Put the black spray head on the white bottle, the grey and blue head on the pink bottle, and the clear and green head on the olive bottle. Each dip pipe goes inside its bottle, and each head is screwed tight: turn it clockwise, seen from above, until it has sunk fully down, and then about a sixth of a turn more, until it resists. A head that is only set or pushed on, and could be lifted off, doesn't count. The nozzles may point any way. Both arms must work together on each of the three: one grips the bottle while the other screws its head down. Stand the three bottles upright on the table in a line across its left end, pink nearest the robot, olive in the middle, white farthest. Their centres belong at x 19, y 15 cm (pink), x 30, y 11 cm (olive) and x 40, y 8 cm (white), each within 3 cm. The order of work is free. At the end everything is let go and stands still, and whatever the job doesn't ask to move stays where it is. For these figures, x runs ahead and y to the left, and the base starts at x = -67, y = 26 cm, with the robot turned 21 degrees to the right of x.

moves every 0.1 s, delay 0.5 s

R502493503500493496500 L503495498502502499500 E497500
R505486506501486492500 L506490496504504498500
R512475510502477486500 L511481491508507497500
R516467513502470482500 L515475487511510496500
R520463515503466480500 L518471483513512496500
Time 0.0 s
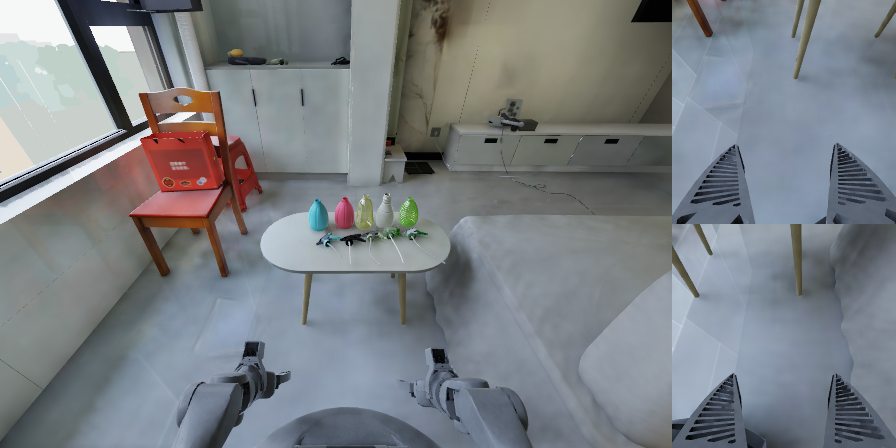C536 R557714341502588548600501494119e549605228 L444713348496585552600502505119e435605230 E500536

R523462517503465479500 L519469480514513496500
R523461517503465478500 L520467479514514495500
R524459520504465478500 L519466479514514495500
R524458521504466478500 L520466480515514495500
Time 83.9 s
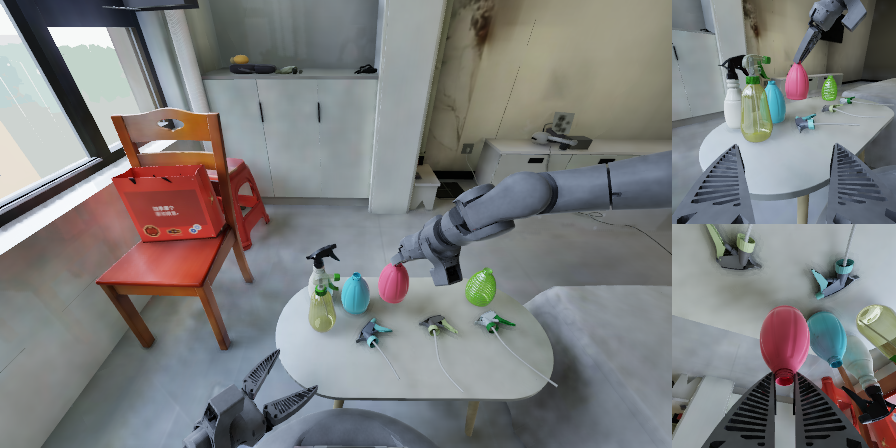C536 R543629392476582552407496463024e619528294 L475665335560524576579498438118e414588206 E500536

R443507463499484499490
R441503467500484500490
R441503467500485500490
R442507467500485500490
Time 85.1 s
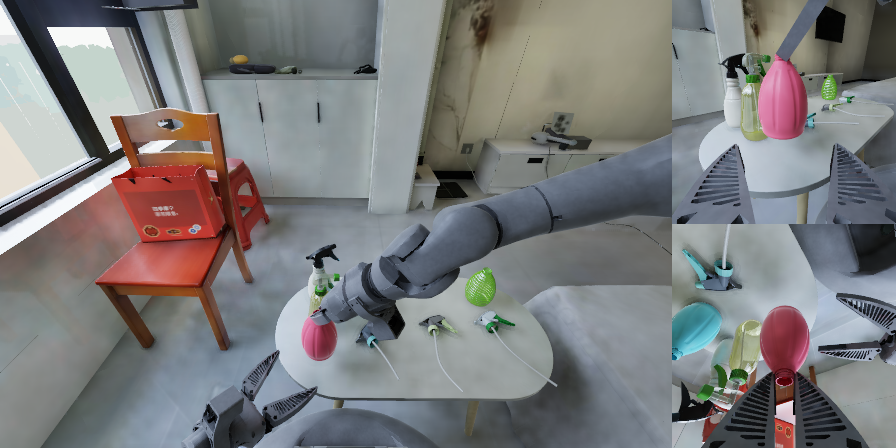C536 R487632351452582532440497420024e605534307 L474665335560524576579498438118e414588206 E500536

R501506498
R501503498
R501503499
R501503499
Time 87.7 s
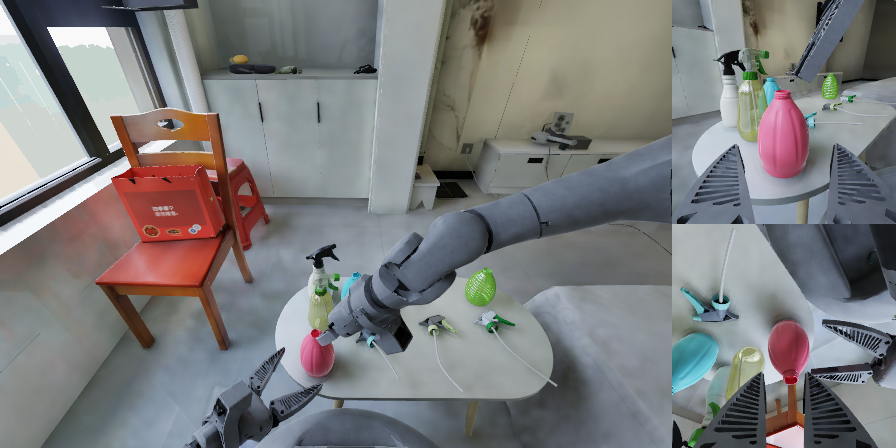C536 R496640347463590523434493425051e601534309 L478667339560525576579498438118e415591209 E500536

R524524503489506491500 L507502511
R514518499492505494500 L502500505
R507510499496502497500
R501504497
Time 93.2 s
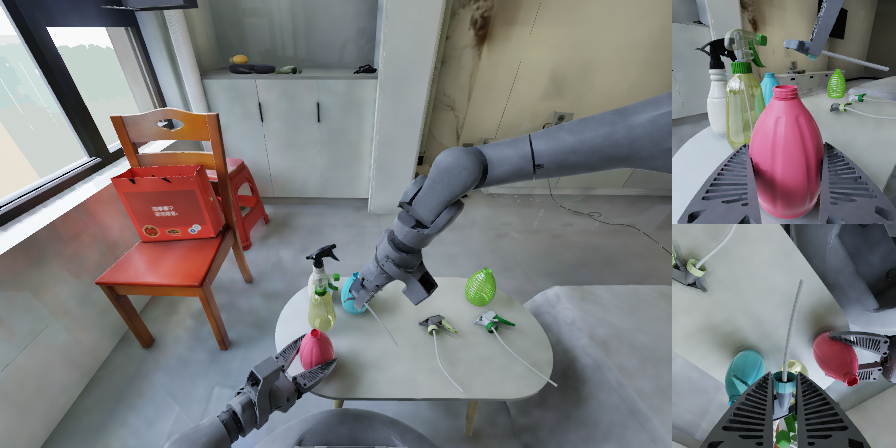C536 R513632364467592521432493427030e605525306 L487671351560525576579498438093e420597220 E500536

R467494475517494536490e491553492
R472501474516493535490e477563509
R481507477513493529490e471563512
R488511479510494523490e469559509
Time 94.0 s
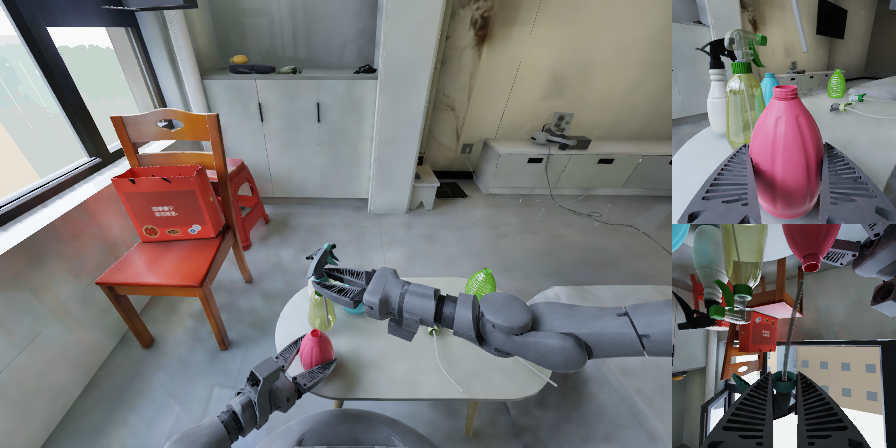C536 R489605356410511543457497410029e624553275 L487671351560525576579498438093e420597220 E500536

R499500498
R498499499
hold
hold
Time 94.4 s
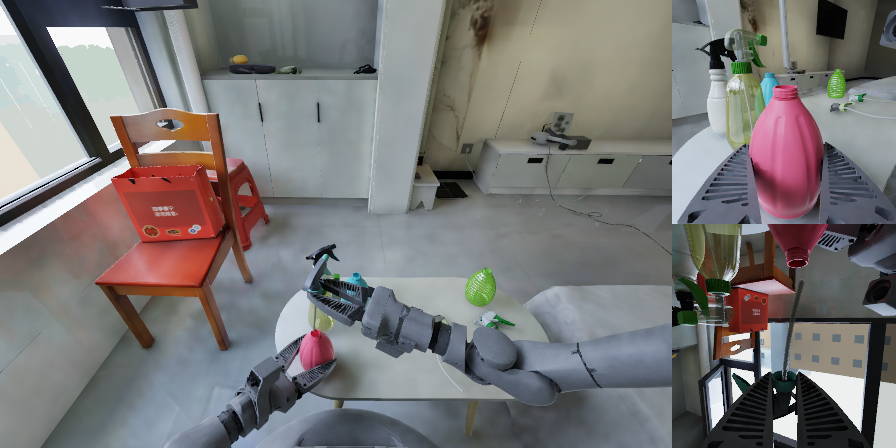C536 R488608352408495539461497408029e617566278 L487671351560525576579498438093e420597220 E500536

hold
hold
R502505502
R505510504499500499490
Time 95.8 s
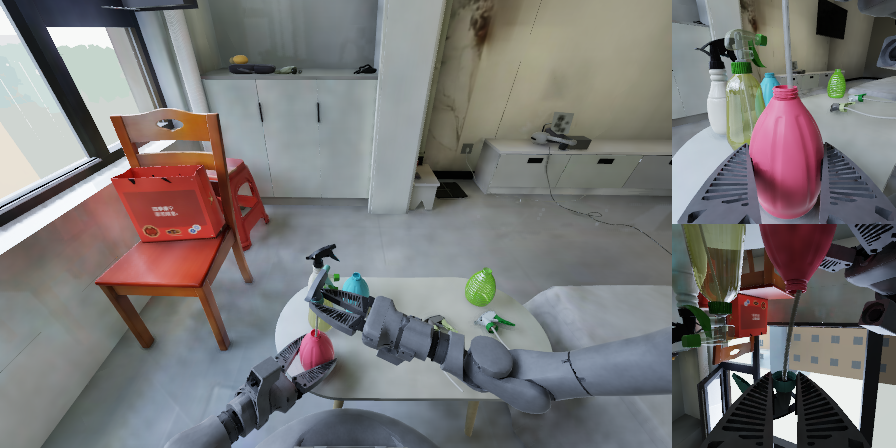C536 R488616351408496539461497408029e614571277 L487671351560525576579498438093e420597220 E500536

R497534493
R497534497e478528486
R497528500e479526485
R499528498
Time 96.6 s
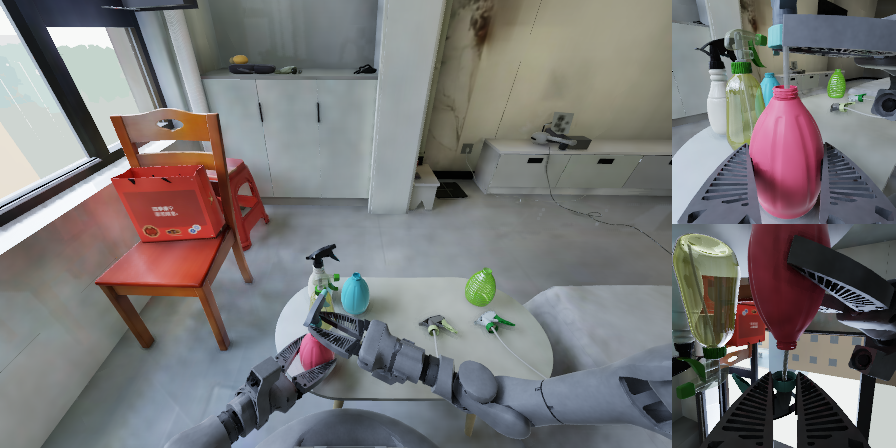C536 R486634348408495538462498408029e603584274 L488671351560525576579498438093e420597220 E500536

R501499503
R501499503
hold
hold
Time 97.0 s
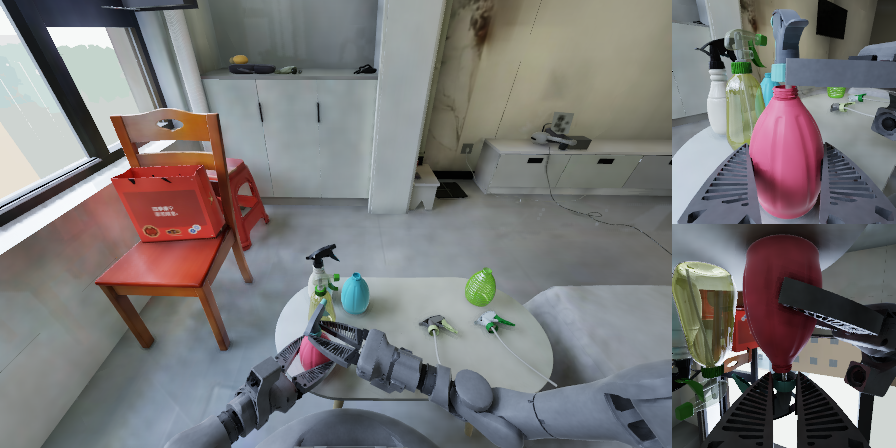C536 R486640347408496538462497408029e599589271 L488671351560525576579498438093e420597220 E500536

hold
hold
R499500501
hold
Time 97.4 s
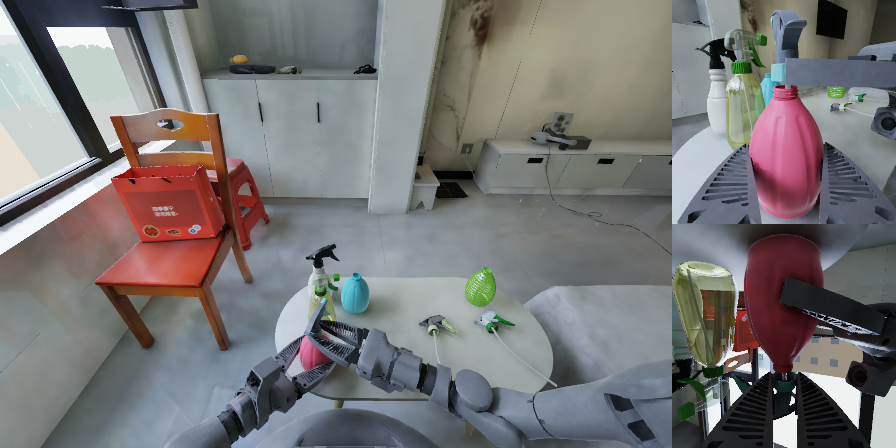C536 R486640348408496539462497408029e599589272 L488671351560525576579498438093e420597220 E500536

R500502501
R500504500
R500506500
R499507499e494508491
R499507499e494509489
R499514493
R499511493
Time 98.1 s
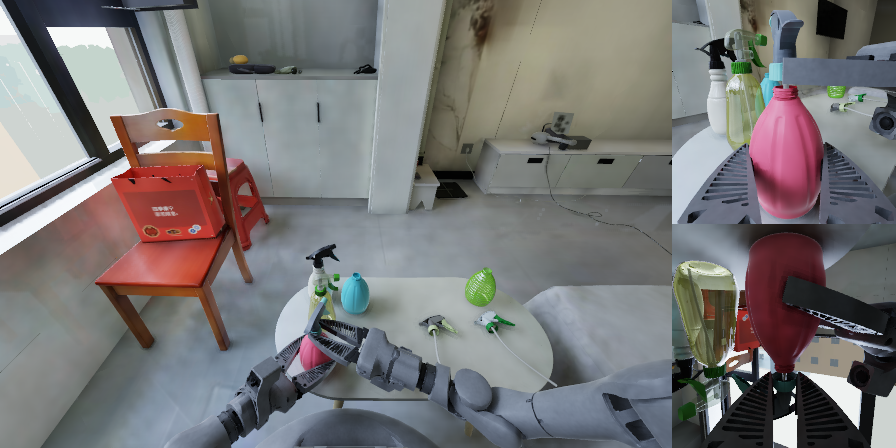C536 R486640348408496539461497408029e598589271 L488671351560525576579498438093e420597220 E500536

R500507498
R500503500
R500503500
R500503500
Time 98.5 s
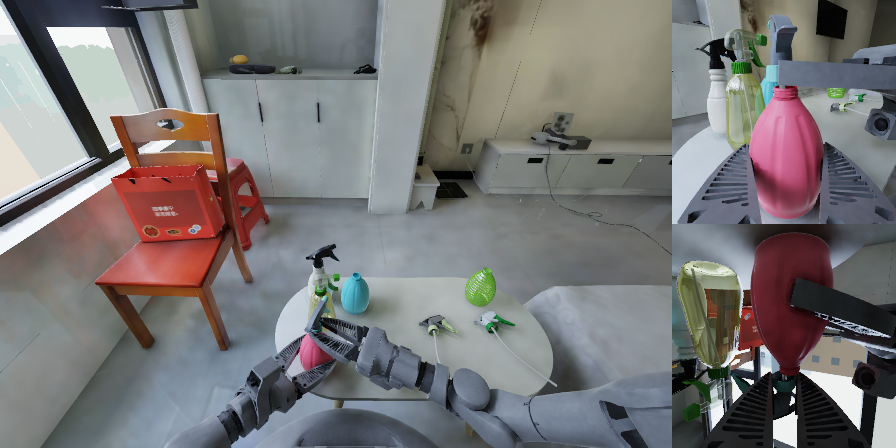C536 R486641349408495539461497408029e596591269 L488671351560525576579498438093e420597220 E500536

R500503500
R500502500
hold
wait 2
R500501500500500500514
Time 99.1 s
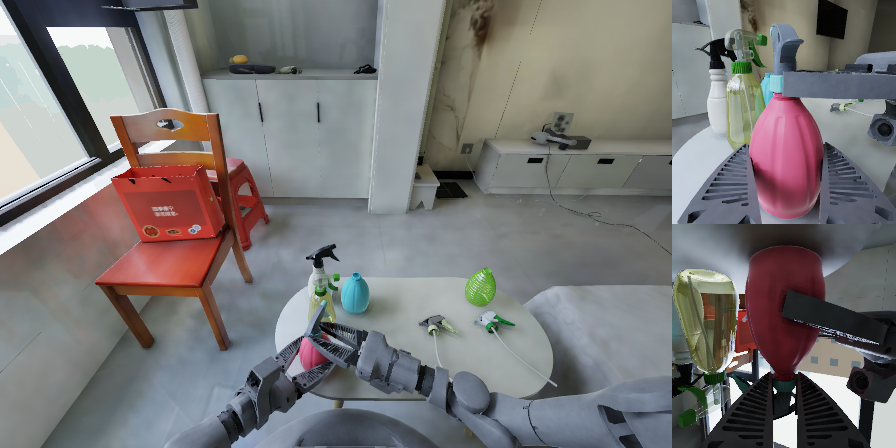C536 R486642348408495539461497408029e595592269 L487671351560525576579498438093e420597220 E500536

R500501500500500500509
R500500500500500500508
hold
hold
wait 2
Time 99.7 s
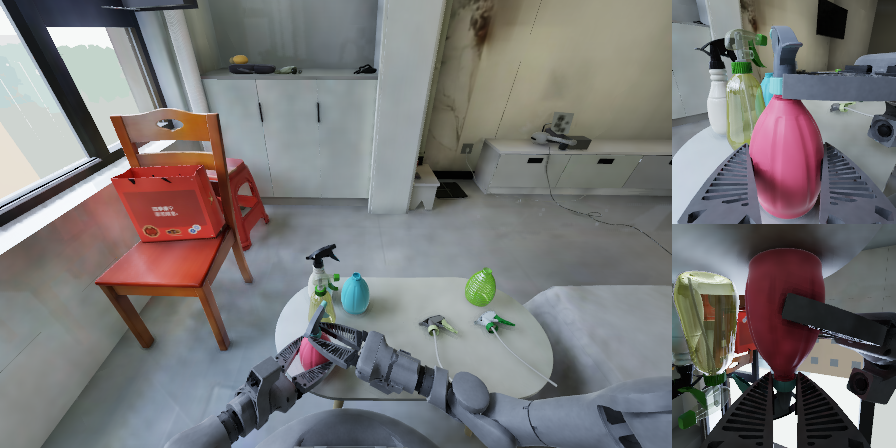C536 R486643348408496539461497408033e595592268 L487671351560525576579498438093e420597220 E500536

hold
R511501495
R522501490
R528494486503495492500
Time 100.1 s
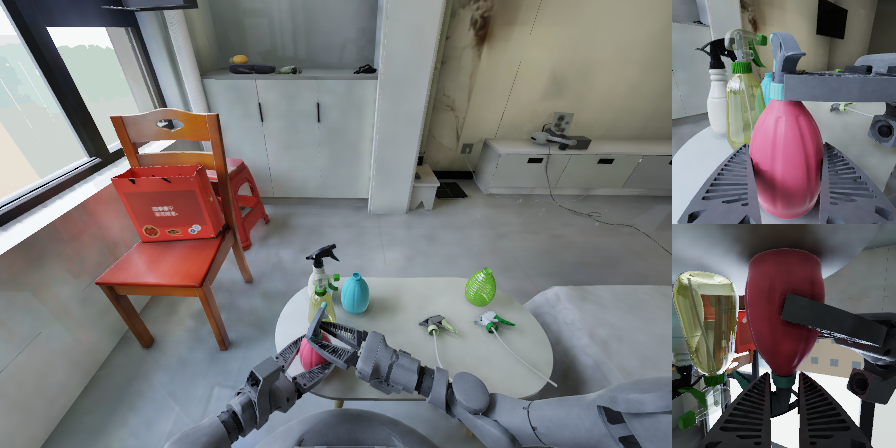C536 R486643348408496539461497408036e596592268 L487671351560525576579498438093e420597220 E500536

R529488484506489484500
R524477498510484475500
R515471505512481470500e549428517
R509465510513479468500e535434515
R507467508513479468500
R503471509513479468500
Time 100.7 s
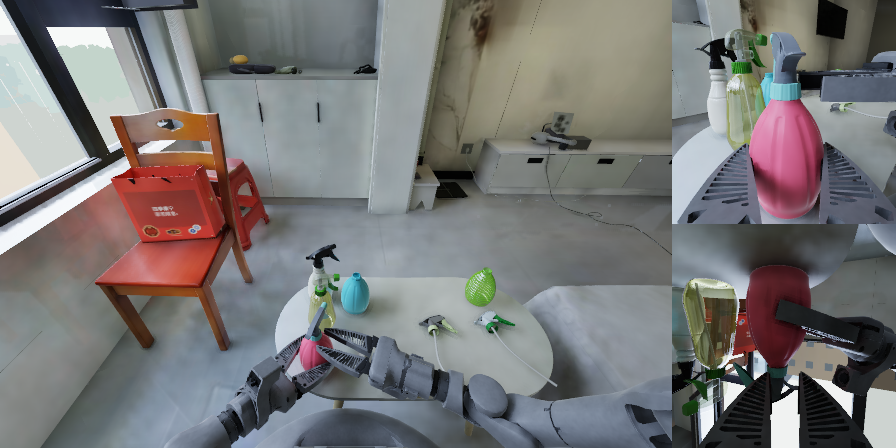C536 R493642342406502533467501406036e604585268 L487671351560525576579498438093e420597220 E500536

R499473511514479469500
R493478511514478469500
R489483509513477469500
R485488509513477468500
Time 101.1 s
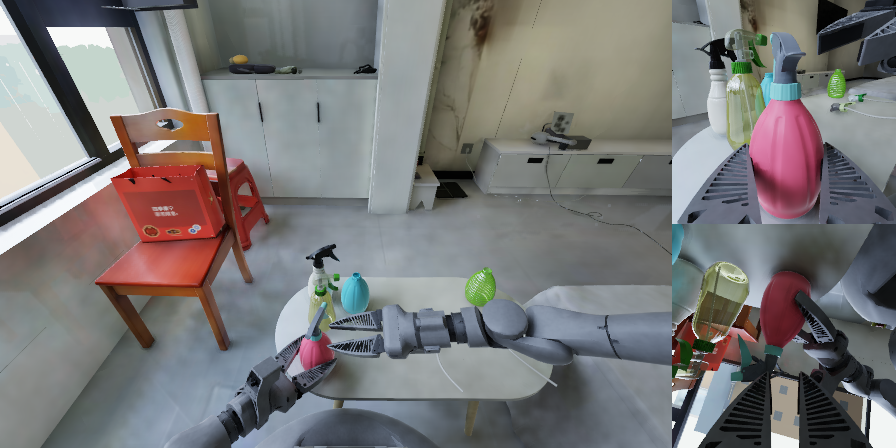C536 R495634339408538508500521402036e620561276 L487671351560525576579498438093e420597220 E500536

R482491510513477468500
R480493511513477469500
R479495511512477469500e403449547
R482503508510480472500e406456530
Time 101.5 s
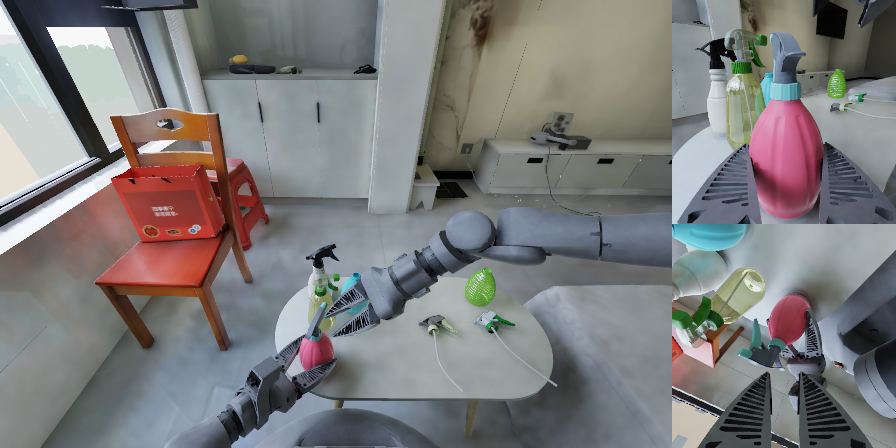C536 R494627341434575493540527412036e616545292 L487671351560525576579498438093e420597220 E500536

R482505509510482477500
R488518503506489487500
R493525500502495496500e472492500
R499528499e486496500
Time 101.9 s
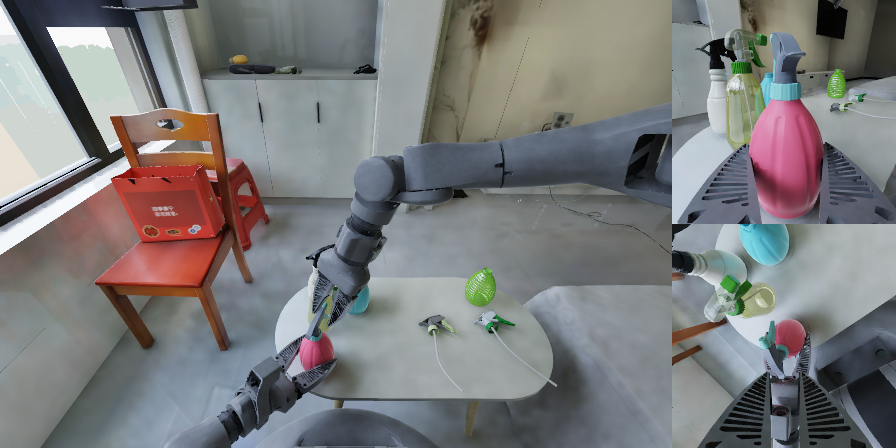C536 R489626343476597492574513434036e591531315 L487671351560525576579498438093e420597220 E500536

R498521500
R499512500
R501506498e496499500
R500502499e497496500
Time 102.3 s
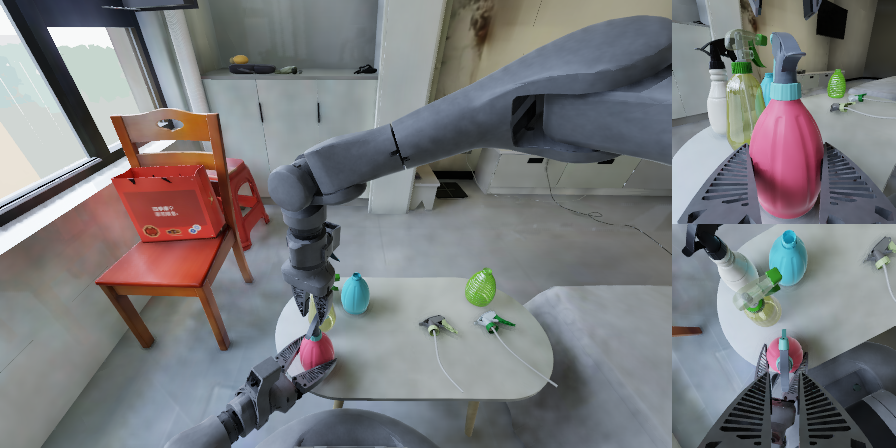C536 R484632345502600499586498449036e564520322 L487671351560525576579498438093e420597220 E500536

hold
hold
hold
hold
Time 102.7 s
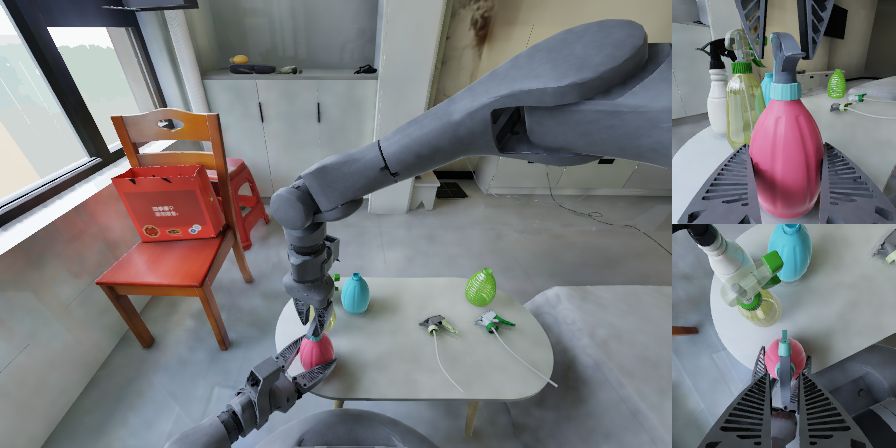C536 R484639345502600499586498449036e560520322 L487671351560525576579498438093e420597220 E500536

R502500500500500500463
R502501500500500500463
R501503500500500500483e496493499
R501503500500500500486e495493499
R501501500500506499486
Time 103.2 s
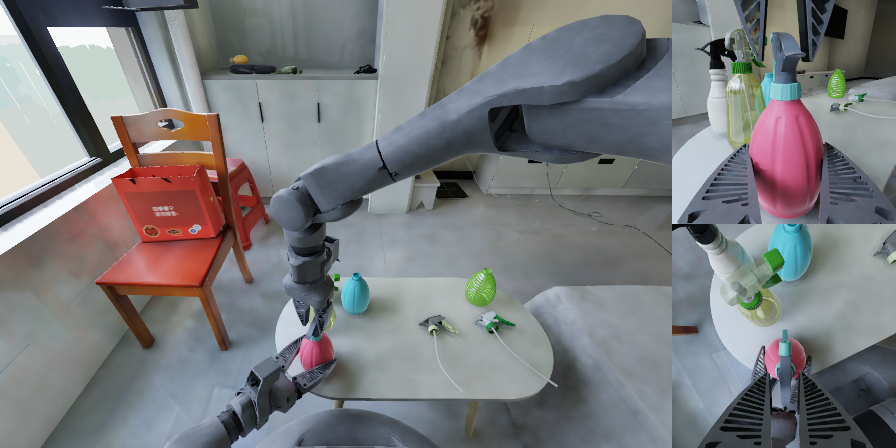C536 R483640345502600499586498450036e560519322 L487671351560525576579498438093e420597220 E500536

R501501500500512499486
R501502500500517500490
R501503500500519500490e492493499
R502503500500522500490e490493498
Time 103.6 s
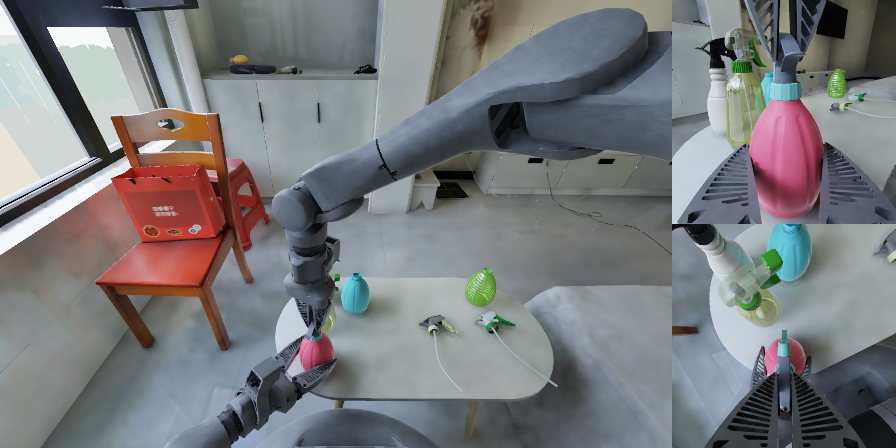C536 R484640345502600499586498449014e559518322 L487672351560526576579498438093e420597220 E500536

R501502500501522499490e490498499
R501502500501527499490
R502502500500526499490
R502502499500527499490
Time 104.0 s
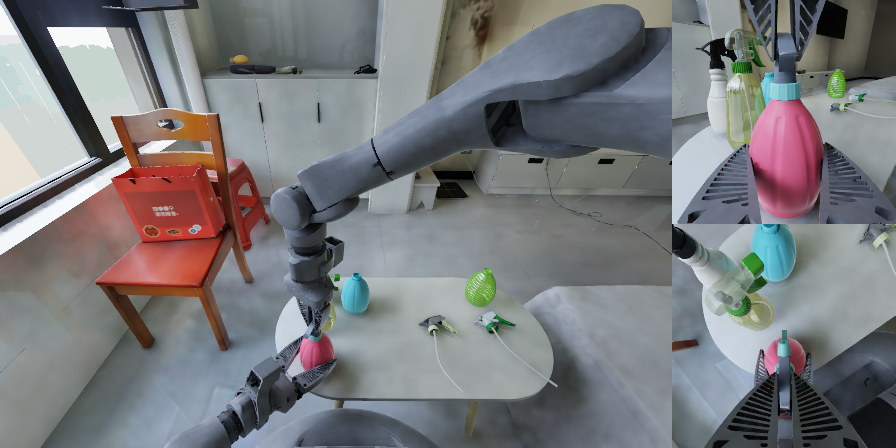C536 R483640346502600499576498435014e558517322 L487672351560526576579498438093e420597220 E500536

R502503499500527499490
R502504499500526500490
R502505499500526500490
R502505499499527500490
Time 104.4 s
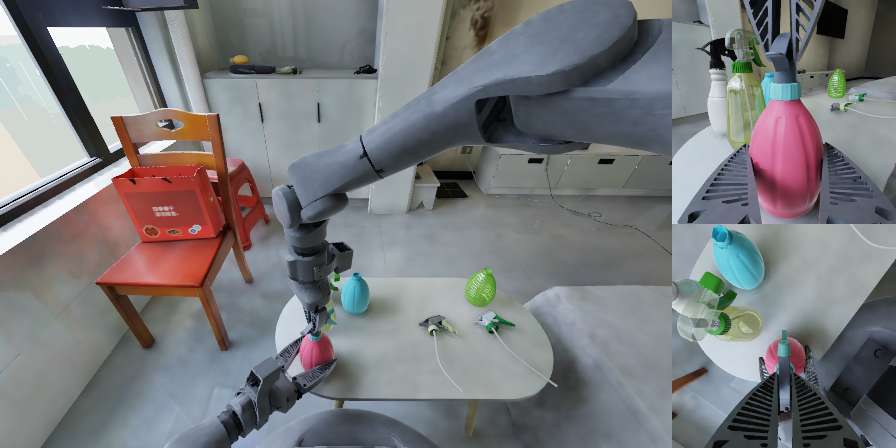C536 R483640347501600498550498413014e555517321 L487672351560525576579498438093e420597220 E500536

R502505499499527499490e491515499
R502505499499527499490e491511498
R501504500500526499490e494512499
R501505500500533499490
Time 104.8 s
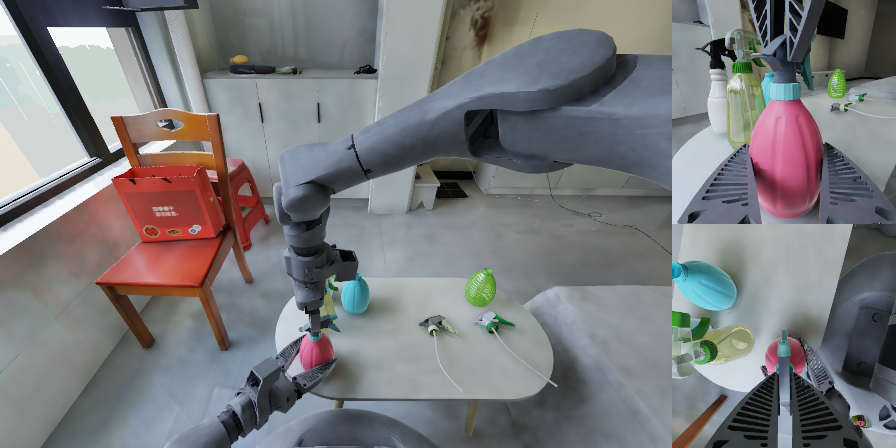C536 R483640348501600498514498401014e553523322 L487672351560525576579498438093e420597220 E500536

R500500500500500500490
R500500500500500500484
R500499499500502500484
R501499500500503500484
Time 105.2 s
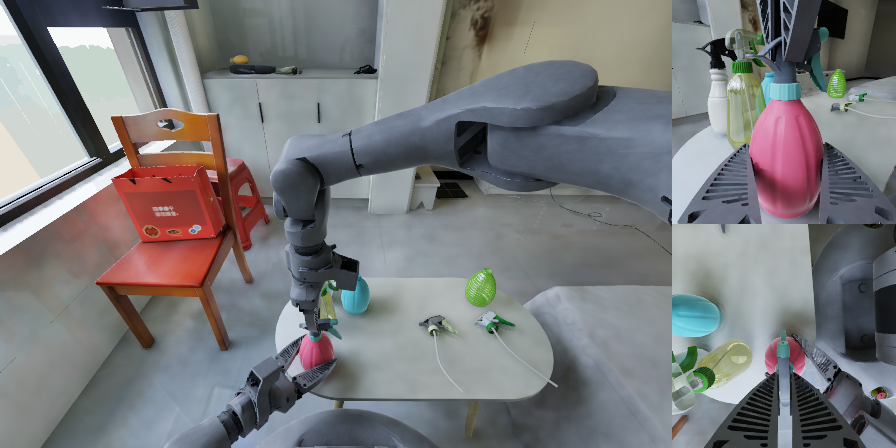C536 R484640349499600497480497402015e551528321 L487672351560526576579498438093e420597220 E500536

hold
hold
Re499494501
Re499494501
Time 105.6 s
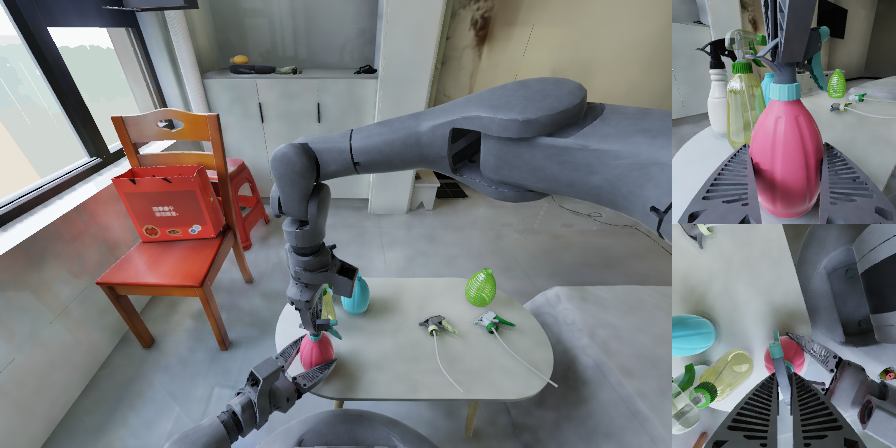C536 R484640349499600498465498406016e550531321 L487671351560525576579498438092e420597220 E500536

R499499501500500500529 L499501500500500500523
R499500501500500500529 L499501500499500500523
R500500501500500500525 L499501500499500500522
R500501500500499500505 L500500500500500500505
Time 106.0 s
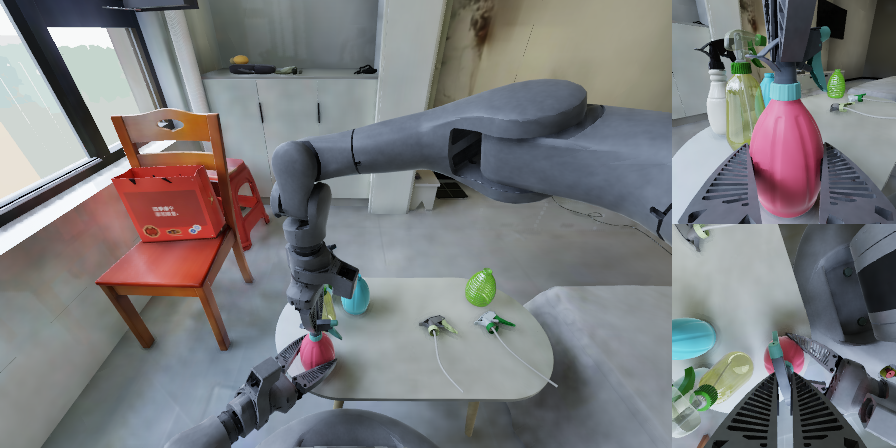C536 R484640349499600497464497407016e550531321 L488671351560525576579498438092e420597220 E500536

hold
hold
hold
R501489500 L494500492
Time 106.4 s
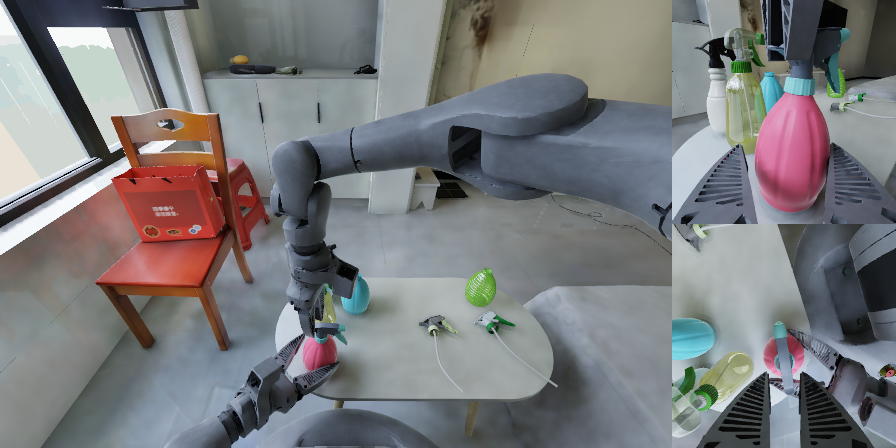C536 R484639349499600497463497407041e550530321 L488672351560526576579498438111e420597220 E500536

R501478500 L487498485
R500464499 L481495476
R500457499e499457499 L478494470
R501463500e499456497 L478494467
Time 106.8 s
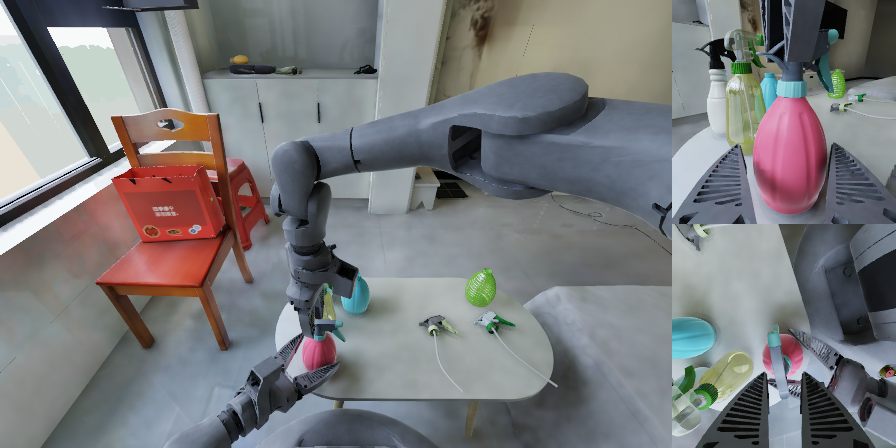C536 R484639349499600497464497407043e550530321 L488671351560525576579498438113e420597219 E500536

R498470504 L479494467
R498485501 L484496474
R500495498 L489497481
R500499496e497486497 L495498490
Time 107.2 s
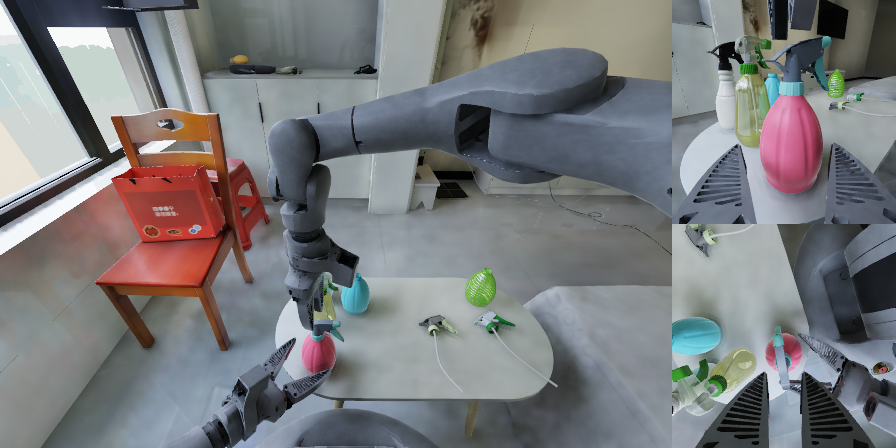C536 R484630349499600497464497407043e550524321 L481670345560526576579498439113e417594215 E500536

R500499497e497486497 L500498496
R497497500 L501499499
R498499498
R501501498
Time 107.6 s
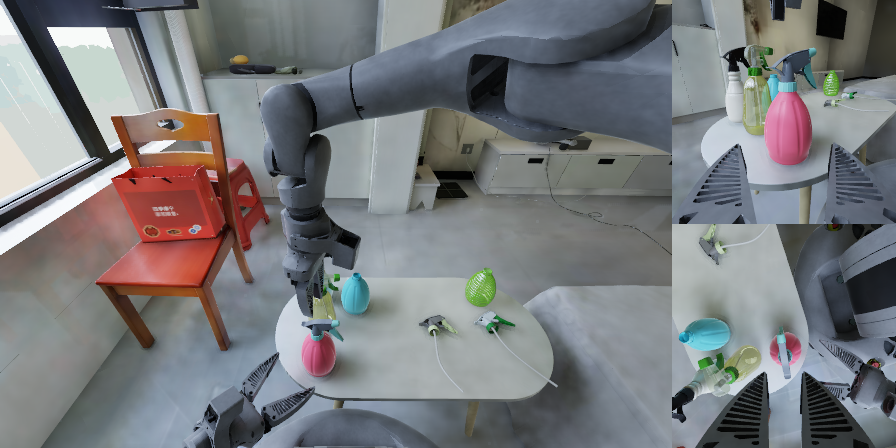C536 R484621350499600498464498407043e550513320 L473669336560526576579498439113e414589207 E500536

hold
hold
hold
hold
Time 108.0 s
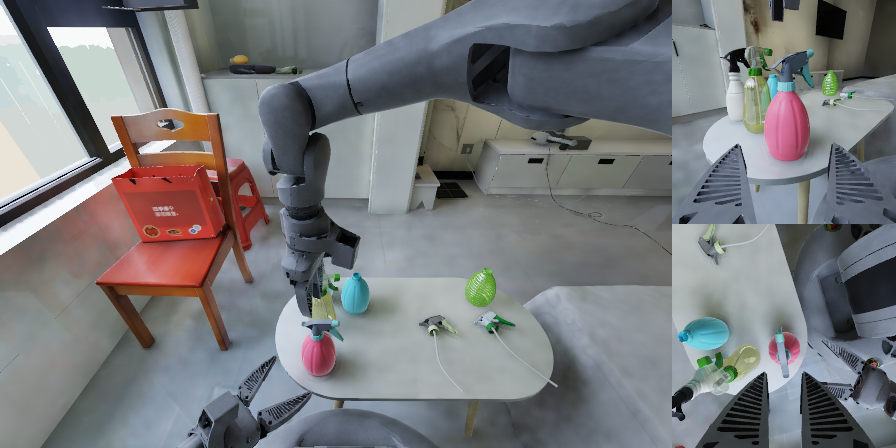C536 R484621349499600498464498407043e549510320 L472668333560526576579498438113e413588206 E500536

hold
hold
hold
hold
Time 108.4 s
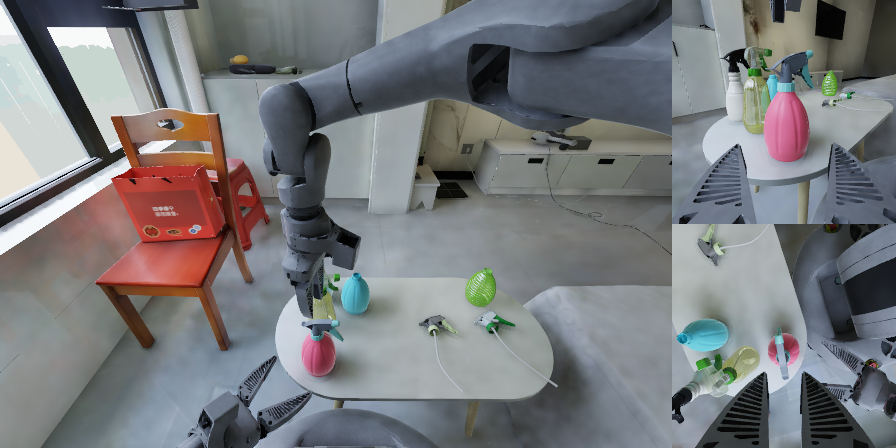C536 R484621349499600498464498407043e549510320 L472668333560526576579498438113e413588206 E500536

hold
hold
hold
hold
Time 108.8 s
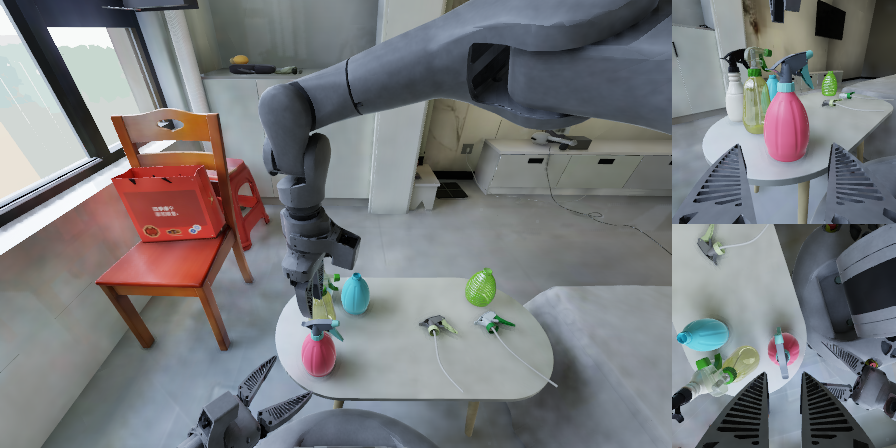C536 R484621349499600498464497407043e549510320 L472668333560526576579498438113e413588206 E500536

hold
hold
hold
hold
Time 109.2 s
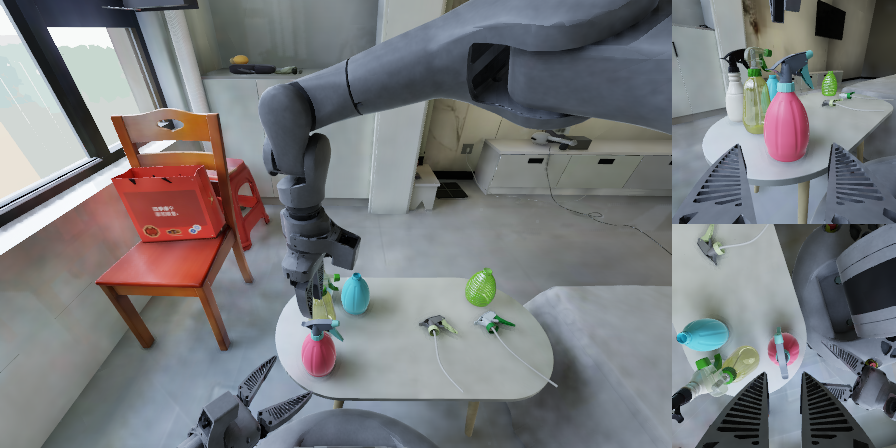C536 R484621349499600498464497407043e549510320 L472668333560526576579498438113e413588206 E500536

done
